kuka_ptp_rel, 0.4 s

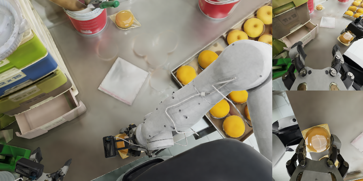R joints -160 79 130 -113 12 18 16, 280 23 48, 10 41 -91, 97 -26 -1, 78. L joints 125 -55 -111 -127 52 -36 -19, 329 247 178, 68 -62 -40, -67 -74 -1, 91. Camera 197 23 1001, 26 -12 -96, -42 -91 0

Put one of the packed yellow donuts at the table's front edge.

R: PTP_REL {A1 -1.06, A2 2.88, A3 -2.85, A4 2.13, A5 1.54, A6 -0.25, A7 -3.65}
R: GRIP(75.5)
